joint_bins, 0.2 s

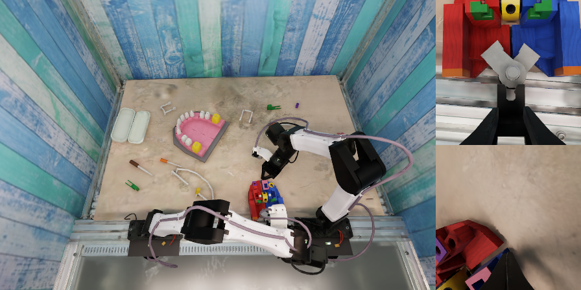R joints 29 98 53 -47 -28 -21, 195 -108 22, -27 40 -88, 68 -57 -46, 0. L joints -103 132 109 -76 -29 -109, -4 -112 53, 51 4 -86, 8 -100 1, 21. Camera -176 59 924, 50 1 -86, -1 -100 -2

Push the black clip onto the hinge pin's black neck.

128 128 128 128 128 128 0 129 128 126 130 128 129 29
